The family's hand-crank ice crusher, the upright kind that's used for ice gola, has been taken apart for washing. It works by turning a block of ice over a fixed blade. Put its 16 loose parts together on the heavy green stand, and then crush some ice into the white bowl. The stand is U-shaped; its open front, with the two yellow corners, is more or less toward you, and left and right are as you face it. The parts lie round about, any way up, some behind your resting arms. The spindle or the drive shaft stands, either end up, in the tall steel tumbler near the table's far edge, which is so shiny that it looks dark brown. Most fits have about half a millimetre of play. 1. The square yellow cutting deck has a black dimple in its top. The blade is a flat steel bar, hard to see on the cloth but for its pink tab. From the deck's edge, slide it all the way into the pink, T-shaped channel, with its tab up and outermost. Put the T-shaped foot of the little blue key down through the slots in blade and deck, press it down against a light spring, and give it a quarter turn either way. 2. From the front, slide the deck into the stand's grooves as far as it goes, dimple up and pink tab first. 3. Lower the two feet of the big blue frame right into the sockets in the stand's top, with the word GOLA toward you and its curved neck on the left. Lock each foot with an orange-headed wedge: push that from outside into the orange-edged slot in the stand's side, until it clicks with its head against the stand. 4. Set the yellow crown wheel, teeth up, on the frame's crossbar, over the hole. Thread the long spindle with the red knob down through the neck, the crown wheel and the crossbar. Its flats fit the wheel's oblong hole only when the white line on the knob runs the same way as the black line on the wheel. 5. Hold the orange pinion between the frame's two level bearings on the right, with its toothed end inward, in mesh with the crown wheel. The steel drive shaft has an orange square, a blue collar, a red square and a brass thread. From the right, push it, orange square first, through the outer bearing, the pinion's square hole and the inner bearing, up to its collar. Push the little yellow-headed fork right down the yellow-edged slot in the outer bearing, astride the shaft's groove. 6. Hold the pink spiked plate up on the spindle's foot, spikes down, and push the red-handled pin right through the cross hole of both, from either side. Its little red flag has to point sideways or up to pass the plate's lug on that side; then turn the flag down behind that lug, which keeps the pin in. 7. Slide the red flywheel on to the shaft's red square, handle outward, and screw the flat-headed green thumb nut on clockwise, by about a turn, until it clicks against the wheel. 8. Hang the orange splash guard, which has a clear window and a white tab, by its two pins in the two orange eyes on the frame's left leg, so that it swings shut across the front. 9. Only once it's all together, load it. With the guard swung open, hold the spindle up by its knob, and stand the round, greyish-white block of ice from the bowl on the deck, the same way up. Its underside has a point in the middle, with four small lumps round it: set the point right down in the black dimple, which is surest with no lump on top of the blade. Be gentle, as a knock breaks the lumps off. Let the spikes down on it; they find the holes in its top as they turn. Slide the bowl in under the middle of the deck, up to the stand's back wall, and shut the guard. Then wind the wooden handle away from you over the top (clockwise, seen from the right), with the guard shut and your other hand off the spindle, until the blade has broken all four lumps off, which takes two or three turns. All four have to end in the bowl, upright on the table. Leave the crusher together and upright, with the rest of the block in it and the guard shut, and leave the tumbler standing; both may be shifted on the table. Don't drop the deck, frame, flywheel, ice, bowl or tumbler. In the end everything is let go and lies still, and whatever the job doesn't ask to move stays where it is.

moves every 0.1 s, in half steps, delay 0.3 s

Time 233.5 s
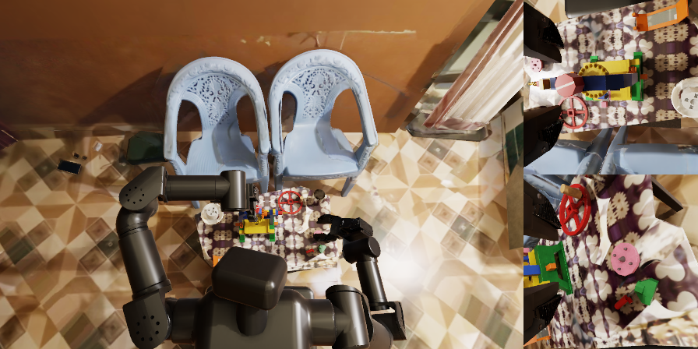C565 R559823331445582519465499406057e590754235 L490775342517598509502491600056e414681316

R528538490498508495507e484510496
R513520495e486508498
R504506500
R503498503
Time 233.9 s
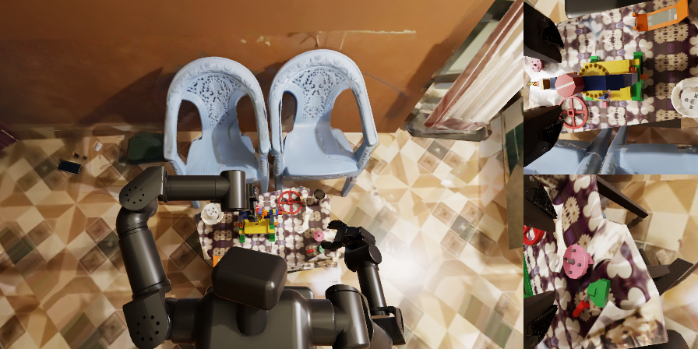C565 R569837327455586522456500410074e589754232 L490775342517598509502491600056e414681316

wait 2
R493510506
R485522509
R477534510498500499500
R476538512
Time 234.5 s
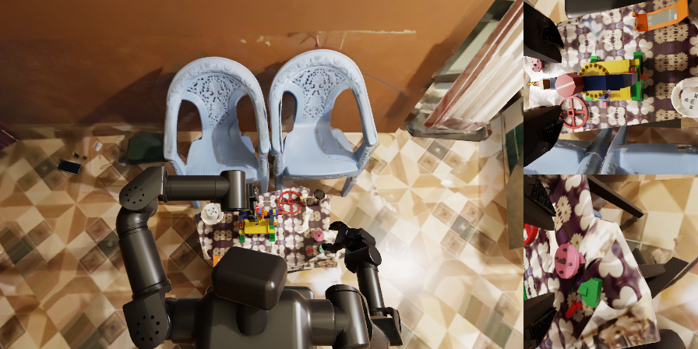C565 R570839327455587523455500411077e587755232 L490775342517598509502491600056e414681316

R481528509
R489520506
R494512504
R495508502
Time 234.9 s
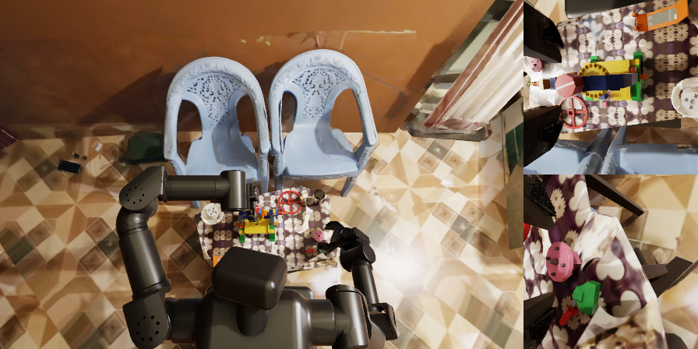C565 R566845329456587522455499411077e585757235 L490775342517598509502491600056e414681316

R497504503500500500460
R499502502500500500460
R499500502500500500460
R499500502500500500460
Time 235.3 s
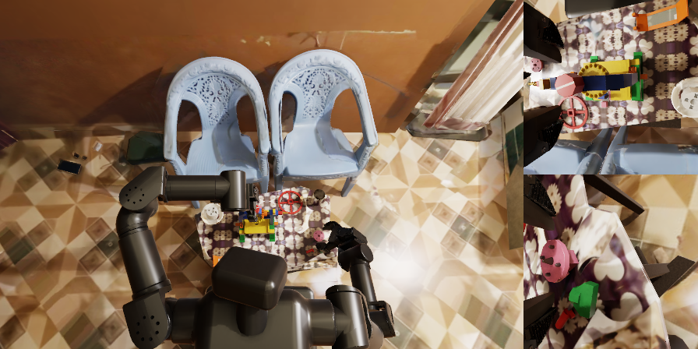C565 R565847329456587522455499411075e584758237 L490775342517598509502491600056e414681316

R499500502500500500460
R499500502500500500460
R499500502500500500460
hold
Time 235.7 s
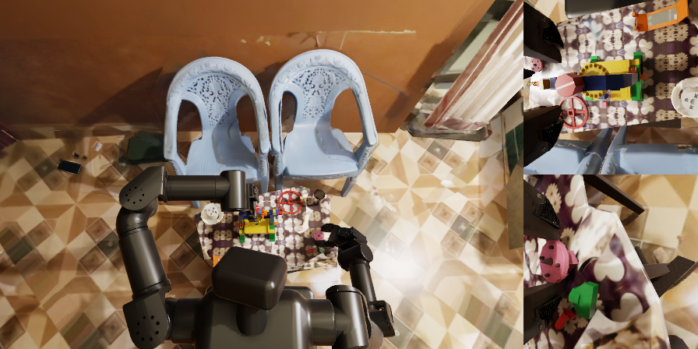C565 R565848329456587522455499411054e583758237 L490775342517598509502491600056e414681316

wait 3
R500480500 L487498488492490494496
R500462500 L477494477483480489500
R496456500502498501490 L462492465473470480488
R490460498 L455490456468462474490
R477466493500496504490 L451494456466458473491
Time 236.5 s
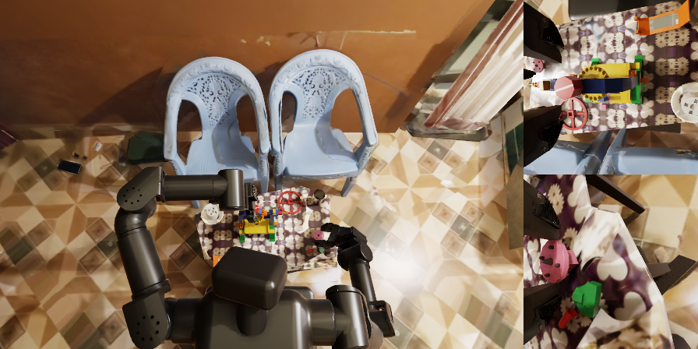C565 R564844330455587521454499411054e584757236 L488775340520598504495497600054e409682313

R465468490502492505490 L457496456466460473500
R431462483504488510490 L467506458466460473500
R400456476504484517490 L474516459463460474500
R381454473505480519490 L482530460463460474500
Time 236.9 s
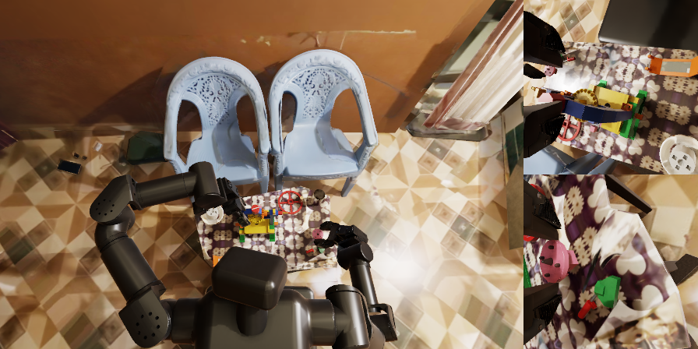C565 R561838329454586521457499410054e584757234 L480773332536593491473519594045e394687307

R384452472506480518490 L487536462463460474500
R384452472506480518490 L492548462463460474500
R382452471505480519490 L498554462463458474500
R384452472505480519490 L503562462462458476493
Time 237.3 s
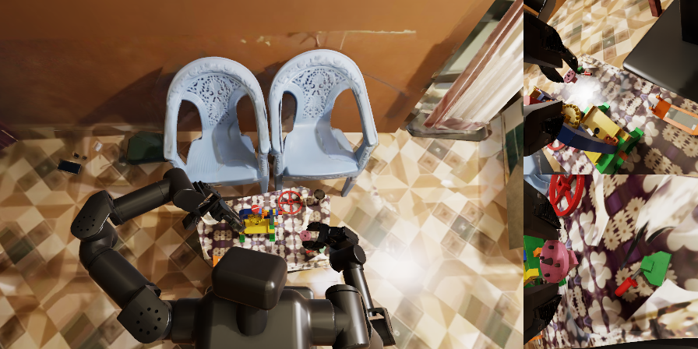C565 R542829325443580518467498406054e581758230 L476776325557581483455547576044e381695296

R384450472505480519490 L507564462461460473493
R384450472505482519490 L507566462461460473488
R383450474506482518490 L505568461462460476491
R397454477505482515490e490506513 L504560465465464479489
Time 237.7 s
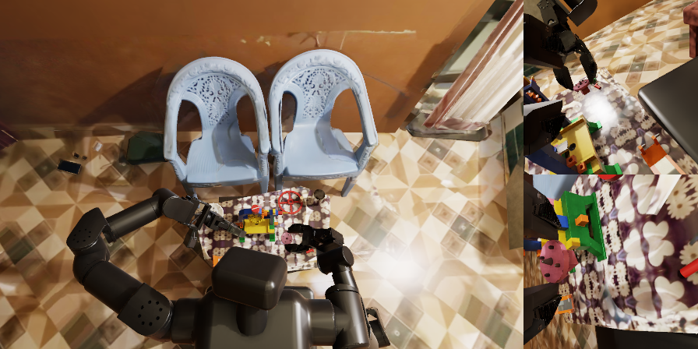C565 R519820320431572512480498402054e577760228 L477785318576563484449572547041e374704286

R413460479503484514490e497504518 L505552467471470482492
R441474486503488510490 L503538477479478487493
R455482488503492508490 L501530481484484491500
R476488495 L501514492492492494500
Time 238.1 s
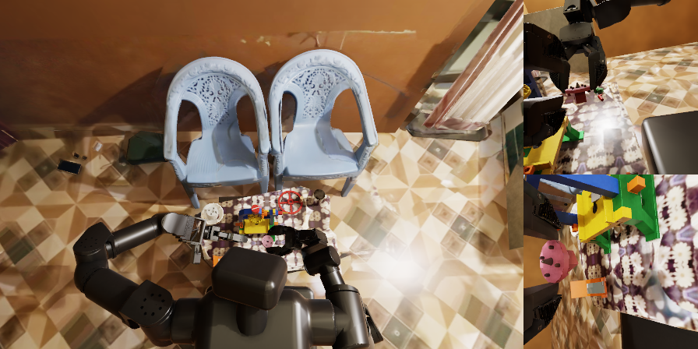C565 R498811315422563505492499400054e573761229 L479796313588546493455588515029e372712280

R492494499 L500508494
Le500508494
L503500497
hold
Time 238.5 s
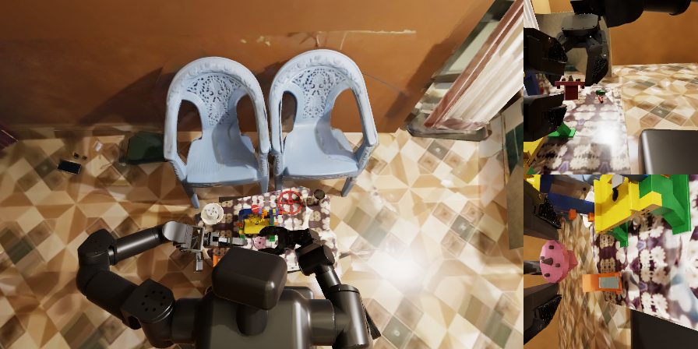C565 R491808313420560502497500400054e572762231 L479801310591541498459591503024e372716277

hold
hold
hold
hold
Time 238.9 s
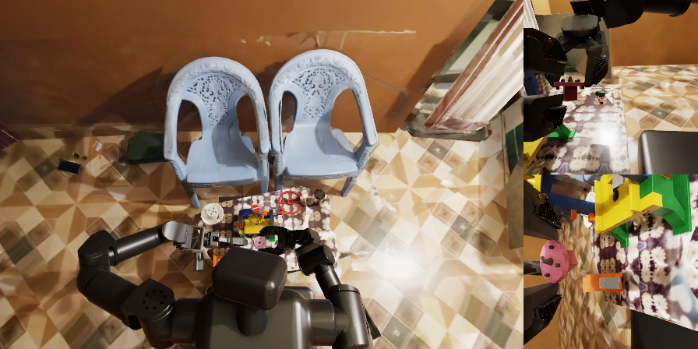C565 R491808313420559502497500400054e572762231 L479801310592540497460592503024e372717277

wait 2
L515506500
L528510501
L544512499500502500500
L548516498
L539512499
L529508497
L518504499
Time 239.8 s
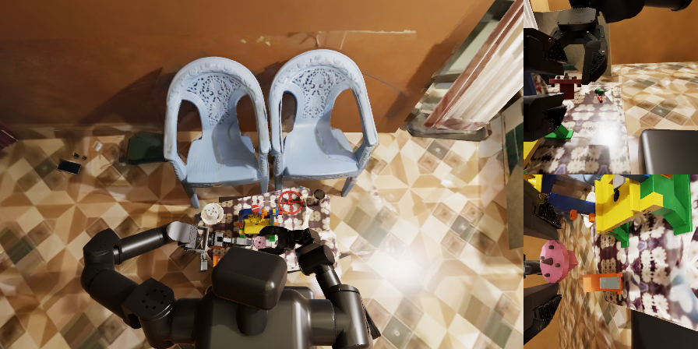C565 R491808313419559502497500400054e572762231 L484804310591541497459591503024e374719279

L514502497
L509502499500500500477
L507500499500502500477
L505498498498502499484
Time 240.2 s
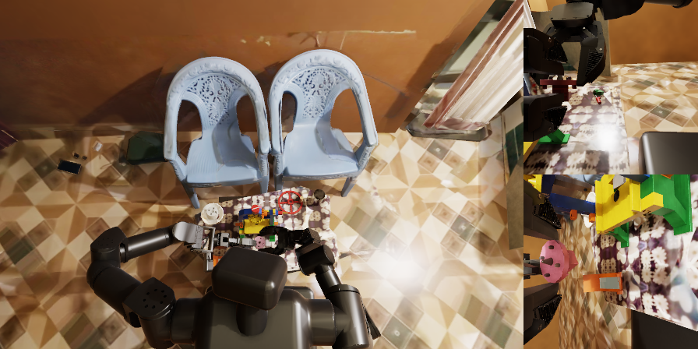C565 R491808313419559502497500400054e572762231 L488805310591541497459591503024e377722281

L503502497499500502495
L503502497500500500495
L502502496500500500495
R496498498
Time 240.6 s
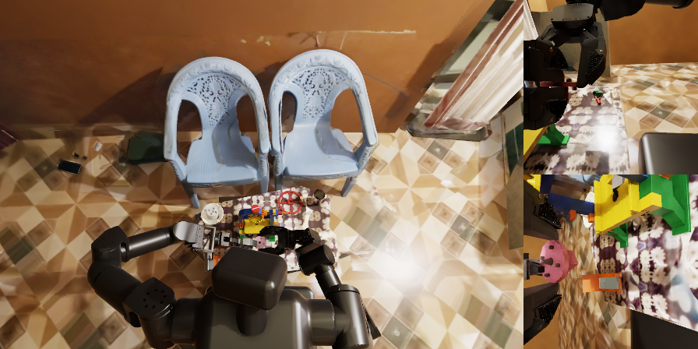C565 R491808313420560503497500400054e572762231 L489805310591541497459591503007e377722281

hold
hold
hold
hold
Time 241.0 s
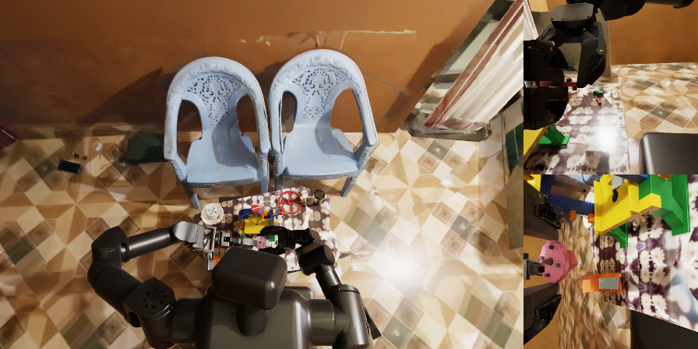C565 R491808313420560503497500400054e572762231 L489805310591541497459591503007e377722281

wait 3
R498500499
R499500502
R499500502500500500515
R499500502500500500515
R500500500500500500514 L502502496
R506506500498502499507
R506506500
R506508500
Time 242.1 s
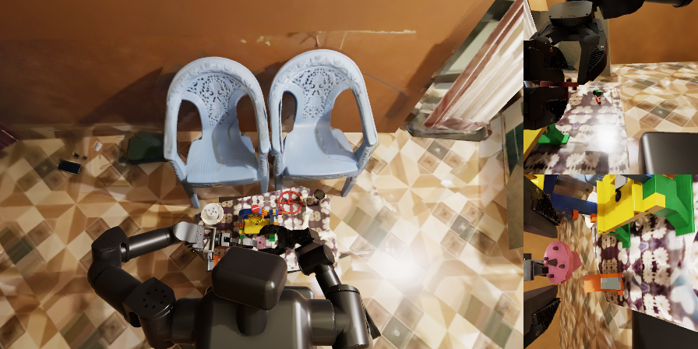C565 R490808313419559502497501400064e572762231 L489806310591541497459591503007e377722281

R506508500
R506508500
R524496499
R541484500
R546472504e530488495
R541470506499504497500
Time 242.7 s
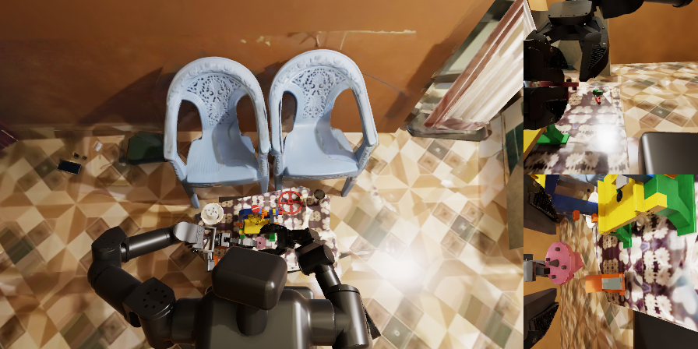C565 R491807313419558502497500400068e572762231 L489806310591541497459591503007e377722281

R530468510500508496500
R520466515499510497500
R509458525499514497489
R502450533500518496489
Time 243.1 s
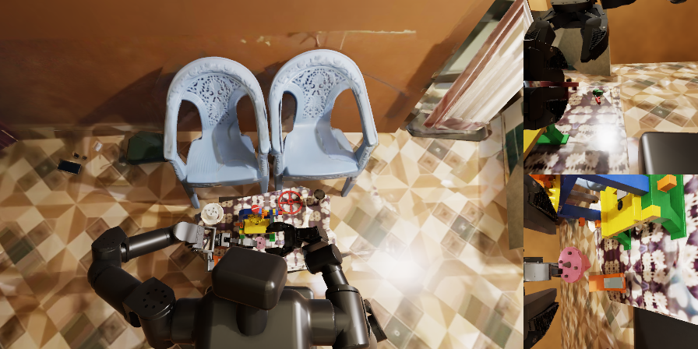C565 R497801314419559504495500400068e575761230 L489806310591541497459591503007e377722281

R495432548502526496488
R492418557500530496493
R488424562500530496500e496508568
R485432563502526496500e501502581
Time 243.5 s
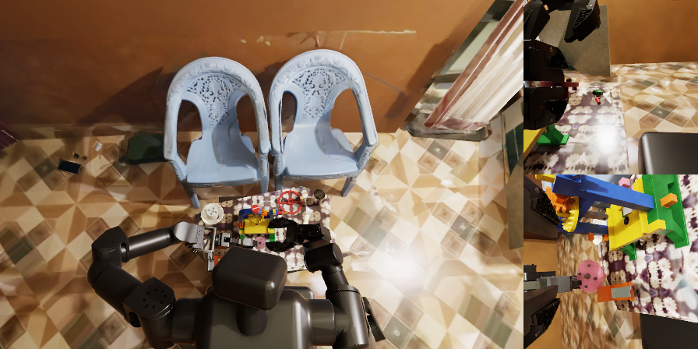C565 R499792319422561512483499401060e574761232 L489806310591541497459591503007e377722281

R490456556502520496500
R491466555502518496500
R493480544499514497500 L498502504514504508494
R493484538501512498500 L498506506527506513494
